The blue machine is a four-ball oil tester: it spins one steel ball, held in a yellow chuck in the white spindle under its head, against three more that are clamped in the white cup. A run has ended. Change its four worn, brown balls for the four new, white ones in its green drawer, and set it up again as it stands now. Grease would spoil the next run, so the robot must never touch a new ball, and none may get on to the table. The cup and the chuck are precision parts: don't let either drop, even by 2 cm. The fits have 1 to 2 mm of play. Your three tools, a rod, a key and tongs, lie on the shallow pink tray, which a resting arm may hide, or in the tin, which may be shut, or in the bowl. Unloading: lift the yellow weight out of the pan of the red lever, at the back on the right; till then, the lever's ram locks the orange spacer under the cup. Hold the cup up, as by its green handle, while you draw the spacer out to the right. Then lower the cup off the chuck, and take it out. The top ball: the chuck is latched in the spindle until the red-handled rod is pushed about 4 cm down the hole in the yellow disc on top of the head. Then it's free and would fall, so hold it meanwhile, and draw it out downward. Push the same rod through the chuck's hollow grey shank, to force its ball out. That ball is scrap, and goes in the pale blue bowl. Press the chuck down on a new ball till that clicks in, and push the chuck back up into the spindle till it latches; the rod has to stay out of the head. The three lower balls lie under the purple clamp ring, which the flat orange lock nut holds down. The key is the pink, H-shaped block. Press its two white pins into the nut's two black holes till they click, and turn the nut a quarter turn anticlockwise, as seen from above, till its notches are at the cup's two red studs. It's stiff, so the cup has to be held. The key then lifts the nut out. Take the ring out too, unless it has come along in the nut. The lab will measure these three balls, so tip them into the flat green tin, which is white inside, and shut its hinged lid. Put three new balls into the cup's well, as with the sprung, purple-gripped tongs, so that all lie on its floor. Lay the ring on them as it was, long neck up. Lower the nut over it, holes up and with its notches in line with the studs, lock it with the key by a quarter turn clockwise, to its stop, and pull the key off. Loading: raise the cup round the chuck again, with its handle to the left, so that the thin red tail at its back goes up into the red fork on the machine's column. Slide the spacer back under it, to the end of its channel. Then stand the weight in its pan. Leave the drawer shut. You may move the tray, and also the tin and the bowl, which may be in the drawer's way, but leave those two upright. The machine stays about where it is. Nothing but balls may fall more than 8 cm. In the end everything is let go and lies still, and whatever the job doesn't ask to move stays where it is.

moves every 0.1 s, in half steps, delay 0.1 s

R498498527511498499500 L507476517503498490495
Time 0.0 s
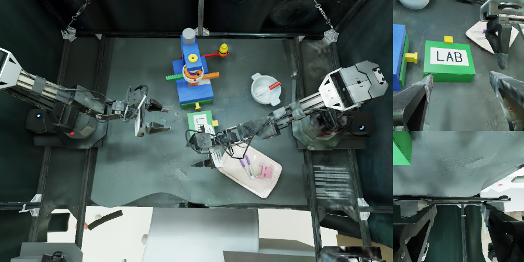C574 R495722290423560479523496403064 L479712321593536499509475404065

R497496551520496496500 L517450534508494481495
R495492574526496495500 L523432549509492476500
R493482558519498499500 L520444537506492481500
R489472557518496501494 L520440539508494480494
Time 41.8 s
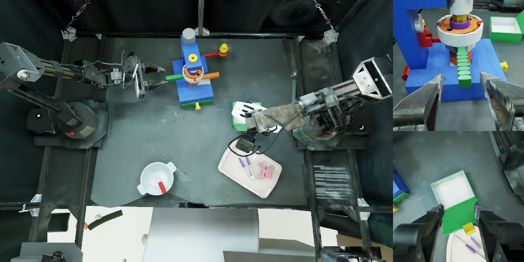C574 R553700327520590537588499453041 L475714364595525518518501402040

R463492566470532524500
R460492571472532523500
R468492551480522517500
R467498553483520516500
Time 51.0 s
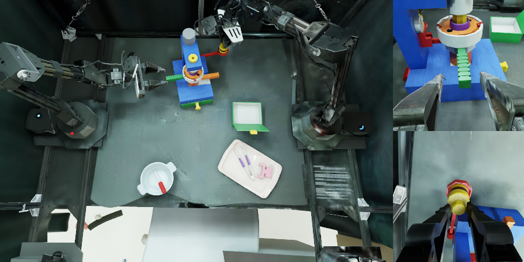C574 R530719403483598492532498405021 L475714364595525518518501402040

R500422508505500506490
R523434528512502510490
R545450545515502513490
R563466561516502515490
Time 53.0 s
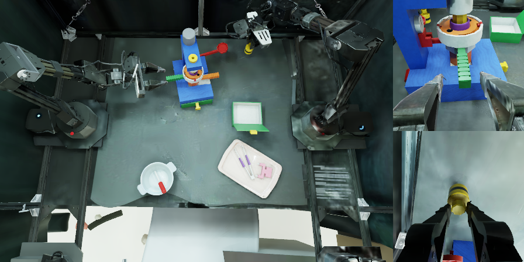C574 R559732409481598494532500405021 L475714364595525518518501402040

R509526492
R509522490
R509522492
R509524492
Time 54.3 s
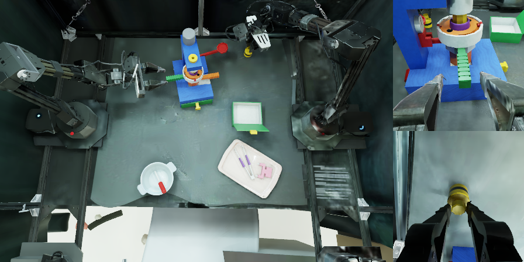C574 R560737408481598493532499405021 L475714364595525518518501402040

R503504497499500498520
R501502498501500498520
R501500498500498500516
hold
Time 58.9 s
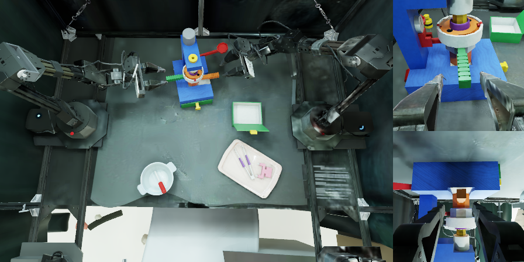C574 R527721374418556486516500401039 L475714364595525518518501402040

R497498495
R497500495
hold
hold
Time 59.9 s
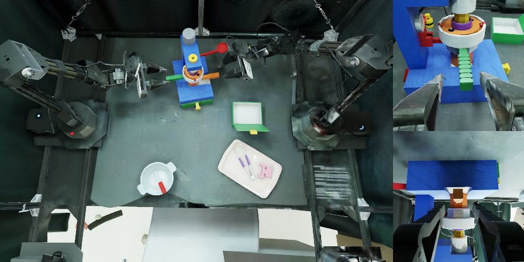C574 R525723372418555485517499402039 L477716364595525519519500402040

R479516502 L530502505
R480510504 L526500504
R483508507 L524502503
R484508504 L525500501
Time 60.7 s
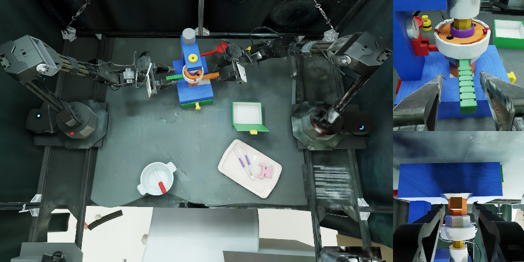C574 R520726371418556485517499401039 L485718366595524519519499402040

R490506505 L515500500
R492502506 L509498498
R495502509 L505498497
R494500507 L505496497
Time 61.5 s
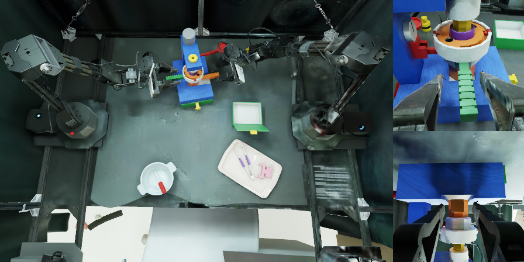C574 R519727371418556485517499402039 L487718366595524518519500402040

hold
hold
hold
R500500500498500499460 L501500498501500498460
R500500500498500499460 L501500498501500498460
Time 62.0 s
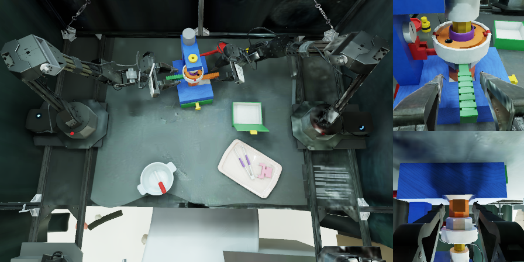C574 R518727372418556485517499402025 L487717366595524518519500402026

R499500502498500499475 L500500500500498500475
R502502499498500499485 L500502500500500500486
R502500499498500499485 L500502500500500500486
R501502498498500499485 L498502499500500500486
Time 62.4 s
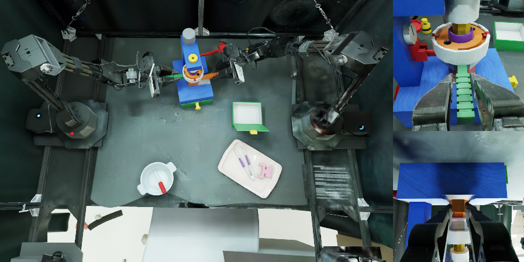C574 R518727372418556485518499402016 L487717366596523519519500402015

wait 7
R508500502 L498498499
R515500505 L498496499
R524498503 L498496501
R534498506
R551498511
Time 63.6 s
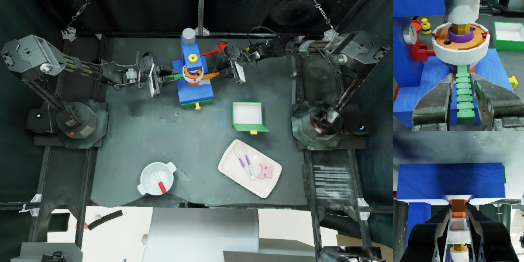C574 R520727372418555484518498402016 L487717366596523518519500402015

R563498513
R571498515
R571496513
R575492514
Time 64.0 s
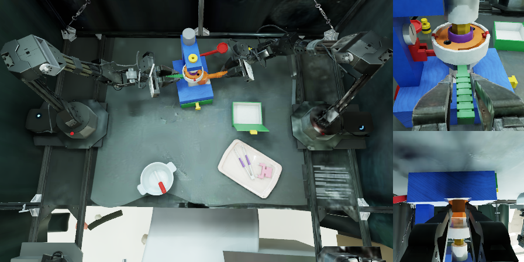C574 R530727373419556483518497402016 L487717366595523518519501402016

R581486516
R585490515 L502494501
R588498512 L502494501
R563500506
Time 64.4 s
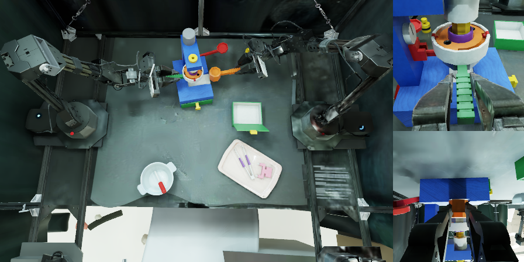C574 R542726376418556484518498402016 L487717366595524518519501402016

R550522500
R542540494
R543550496
R538544499
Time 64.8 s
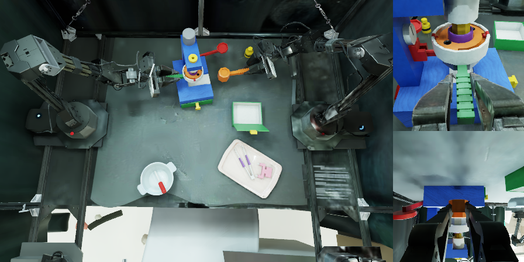C574 R550730377418556484519500402016 L487717366595524518519501402016

R524538497
R512536493
R507532492
R508528494
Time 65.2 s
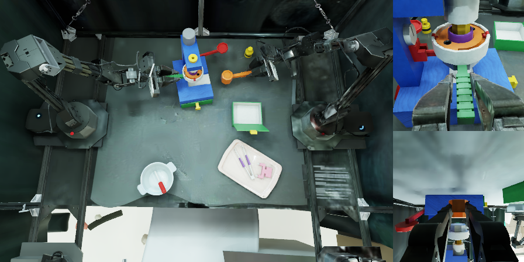C574 R553736377418555484518499402016 L487717366595523519519500402016

R507524496
R508518494
R508518494
R507520496
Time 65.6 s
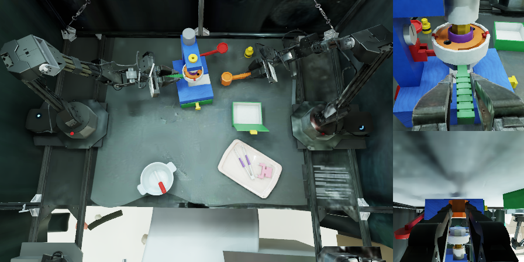C574 R553739377418555484518499402016 L487717366595523519519500402016

R507522496
R508516494
R508510494
R506508493
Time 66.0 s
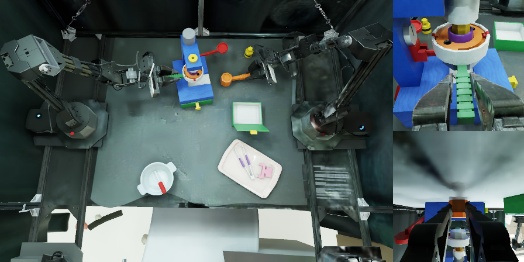C574 R553741378418555485518499402016 L487717366595523519519500402016

R508508494
R506504495
hold
hold
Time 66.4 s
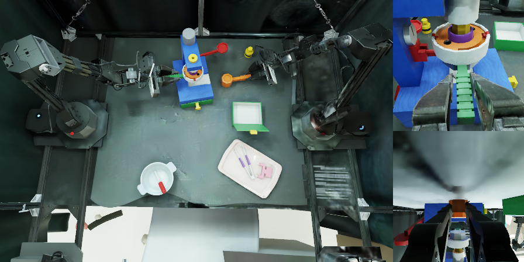C574 R554741377418556485518499402016 L487717366595523519519500402016

hold
R500500500500500500523
R500500500500500500523
R500500500500500500518
hold
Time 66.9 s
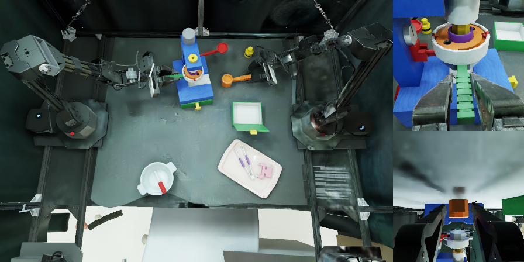C574 R554741377418556485517499402036 L487717366595523519519500402016

hold
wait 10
R510476501 L501506498
R520454504 L501512496500498500490
R517454507 L501510498
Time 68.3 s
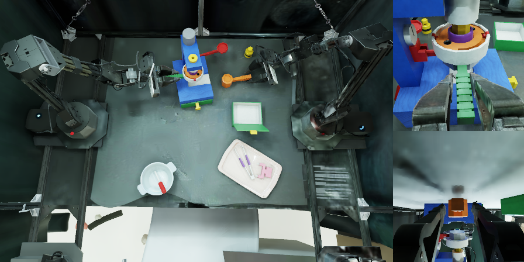C574 R556739377419556484518498402037 L487717366595523519519500402016

R515456505 L500514500
R513458504 L499518498
R513458504 L498520499
R511464505 L499522498
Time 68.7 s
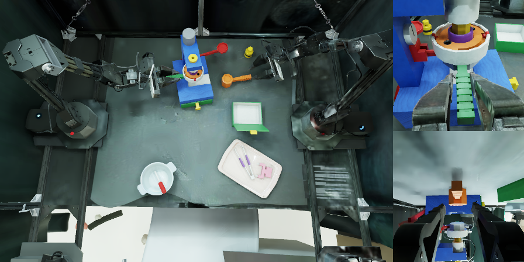C574 R559733377419556484518498402037 L487718366596521520520500402016

R504474507 L498526499
R500484508 L499532498
R498488508 L498532499
R498490508 L498528499
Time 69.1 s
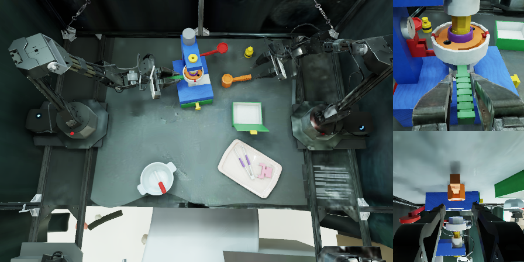C574 R560731377419556484518498402037 L487720366596522520520500402016

R497490510 L497530497
R496490507 L498528499
R498492508 L498522499
R498494506 L498516499
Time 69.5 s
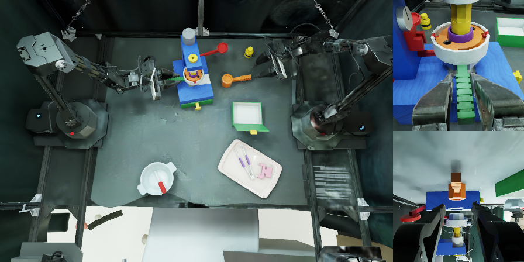C574 R560730377419556484518498402037 L487723366596522520520500402016

R499498504 L499510498
R499498504 L498510499
L499510498
L497512495
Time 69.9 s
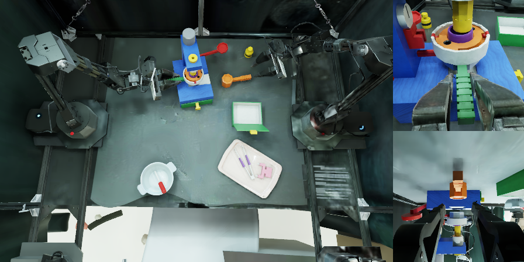C574 R560730378418556484518499402037 L487724366595522520521500402016

L497508495
L499506498
L499504498
L499504498
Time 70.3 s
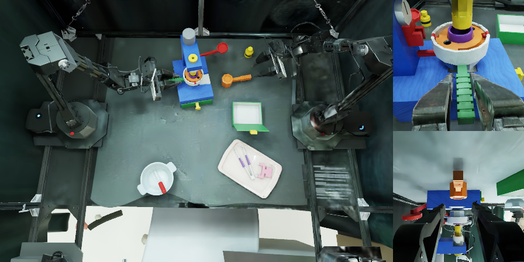C574 R559729378418556485518499402037 L487725366595523520520500402016

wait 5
R482484490509486497500 L494502498
R462468487519472493500 L490502499501500502490
R445456473526462491500 L478502496
R439454465528460492500 L468498497
R443452462529460494500 L461494497
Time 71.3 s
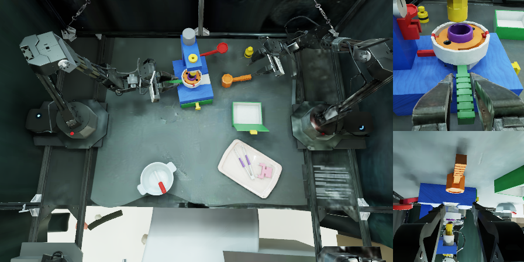C574 R552723375424561478535509407037 L484726364595524519519500402016

R443452460529460494500 L460494501
R444450456529462494500 L450490500
R446450450529462494500 L440484497
R463466464522474496500 L454486499
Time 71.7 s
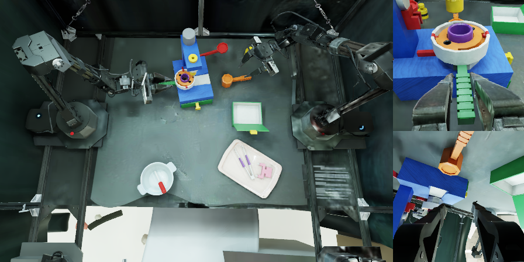C574 R544715367432568472555521419037 L476725362595525519519501402016

R466466461521476498500 L452482498
R461462455524472497500 L442482493
R465466458520476498500 L451484498
R468468455519476499505 L445478496
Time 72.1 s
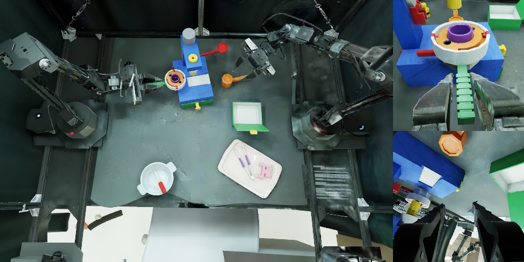C574 R538710360438573470567529432037 L468723361595524519519502402016

R470466453519476499505 L436472489
R469466449521476500500 L431474492
R468464440523474501500 L453476475499504502490
R468462434525472501500 L477474458499510502490
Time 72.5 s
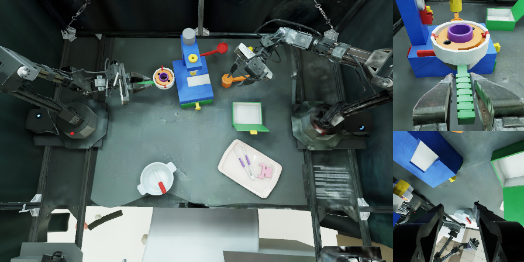C574 R534705352443577470576534445042 L458717359595523519519501402016

R474466442521476500500 L492480458499510502490
R477470443520476502500 L509488448499514502490
R479470444520476502500 L527490437499518502490
R477470437520476502500 L537490425498520501490
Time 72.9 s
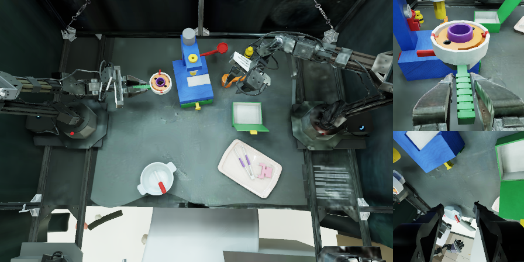C574 R531700342449581471583539461042 L459714350597523510510502401016

R482478455514484502500 L526494454498512501490
R487480454516484503500 L527498458498512501490
R489478447518480503500 L534498456498512499490
R486476429520476504500 L546498437498518499490
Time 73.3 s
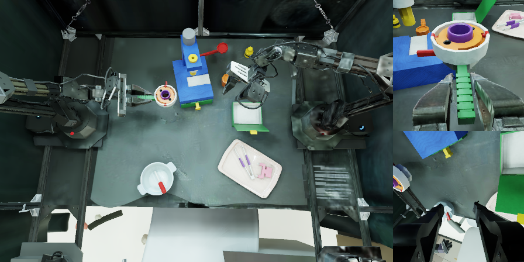C574 R530697334452584474587542474042 L463714339597524500500501400016

R489482447513482504500 L537496455498512499490
R492484450513482504500 L535504458498510499490
R494484444517482505500 L540510456500512500490
R496484430520476504500 L546512437498518499490
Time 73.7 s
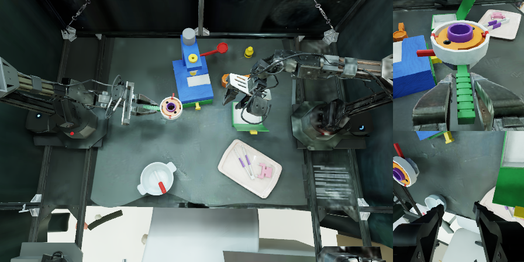C574 R529696325455586476589543487042 L469715329596525491490501400016

R494486444513482504500 L537506453499514498490
R499492448513482504500 L538510457499512498490
R503494442515480505500 L543518454499512498490
R505494426520476504500 L546524437499518498490
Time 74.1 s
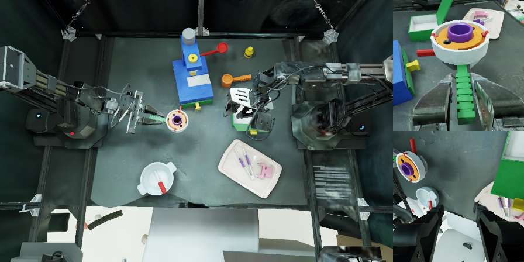C574 R530695315457588478590544501042 L474719320595525482481501402016

R502496444513482504500 L535516452499514498490
R507502448513480504505 L534522456501512498490
R510504445515480505505 L539528453501512498490
R517510430518476503500 L543536440499516498490
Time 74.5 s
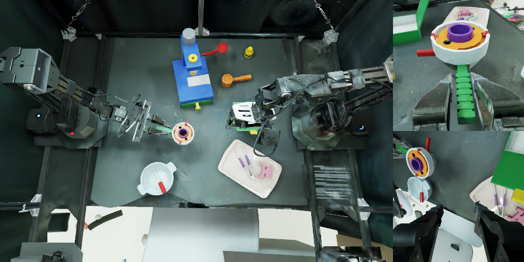C574 R532695306459589482588544515046 L480724310593526473472501404016

R515512444514480502500 L533524453499514498490
R522520446516480501500 L524526468499510498490
R528528442518476501500 L524534476499506498490
R532530436518474501500 L521534477499506498490
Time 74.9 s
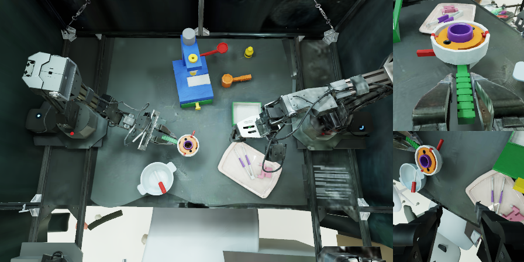C574 R535697296460591486586542530046 L484731304591526467465500406016

R536534436520472502500 L517534484
R541540439523472501500 L511538493
R538540444521474500500 L509532498
R542546450521472500500 L506514500
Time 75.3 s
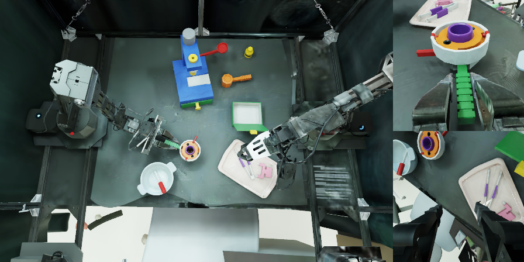C574 R542702286461592490579538547046 L485738301590526465463500407016

R546552451523472501500 L509502498
R542548458520474502500 L509496498
R548550460523472501500 L506494500
R551554463525470501500 L506494500
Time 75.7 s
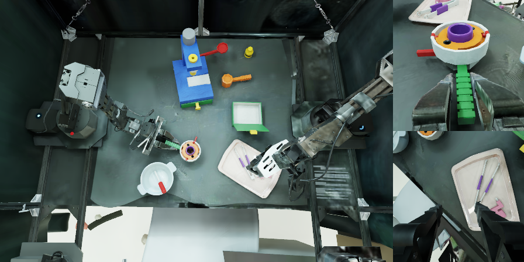C574 R549709280462592495572533562046 L485739302590526465463500407016

R545548470520472502500 L504496499
R547550475522470503500 L506494500
R552556478524470503500 L504496499
R546548480520474502500
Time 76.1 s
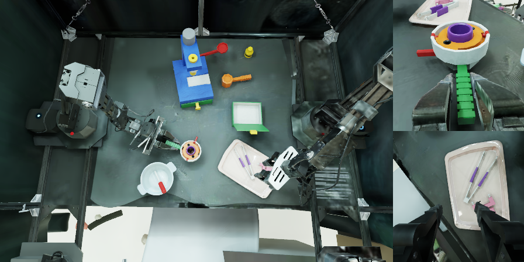C574 R557717275461592502561524575046 L485738301590525465463500407016

R548550485522470503500
R553556491525468506500
R544546492520472504500
R542544498520472504500
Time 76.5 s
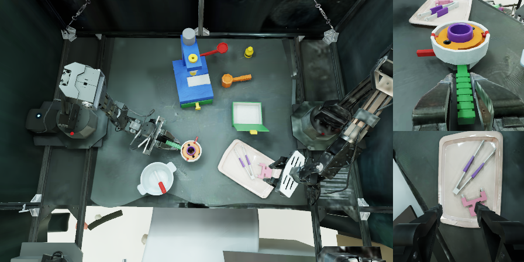C574 R565724273459591506548516586046 L486738301590524464463500407016

R541544504520474504500
R541544504520474504500
R529532500514480502500
R524528505514482502500
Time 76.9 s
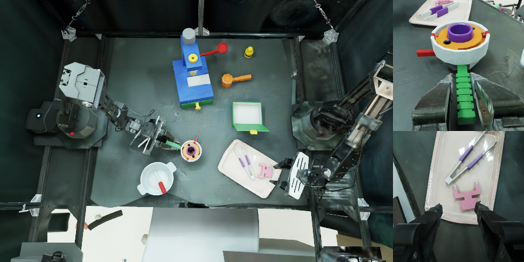C574 R570729274456589509539510591046 L486738301590524464463500407016

R523526507514482502500
R523526507512482502500
R521524506512484502500
R517522507510486501500
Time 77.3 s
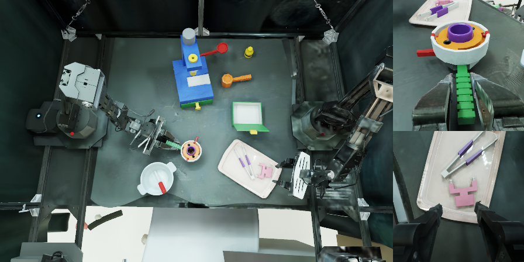C574 R573732275454588511532505595046 L486738301590524464463500407016

R519522508510486501500
R517520507510486501500
R517520505510486501500
R513516504508490502500
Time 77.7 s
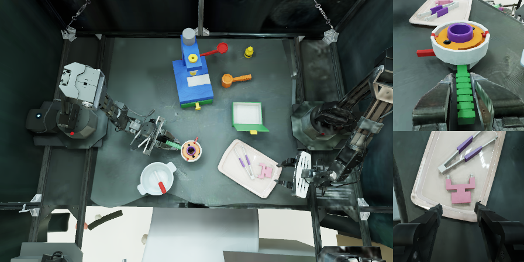C574 R575733276453588512528502596046 L486738301590524464463500407016

R510512503506492502500
R507510504504494499500
R505510504504494499500
R505510506504494499500
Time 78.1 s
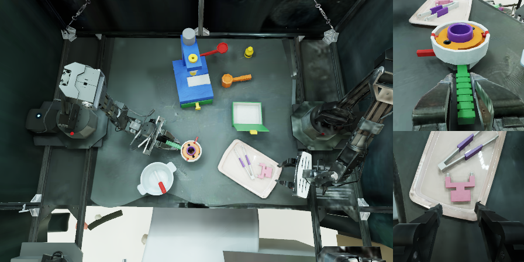C574 R576734276452587512527501596046 L486738301590525464463500407016

R505510504504494499500
R506508502504496499500
R502504501
hold
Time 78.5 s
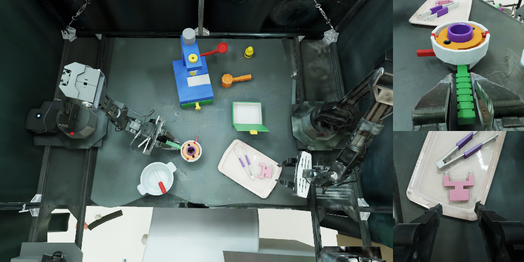C574 R576735276452587513525500597046 L486738301590525464463500407016

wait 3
L499506502
L498512501
L499514502
L499514502
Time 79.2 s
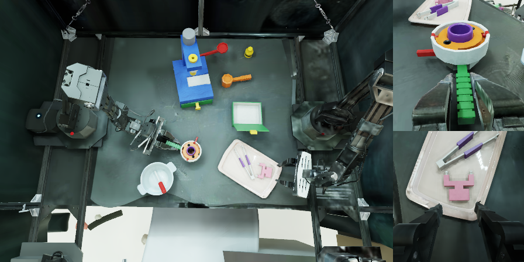C574 R576735276452587513525499597046 L485739301590524464463500407016

L499514502
L501514502
L501514502
L501510504
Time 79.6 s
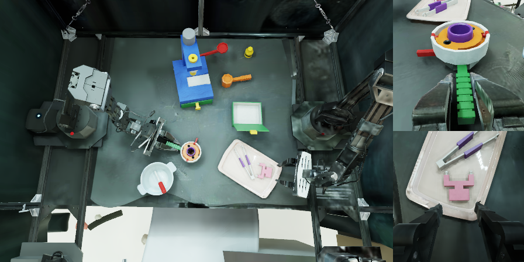C574 R576735276452587513525499597046 L485741301590524464463500407016

L501504504
L499502504
L499502504
L499502504
hold
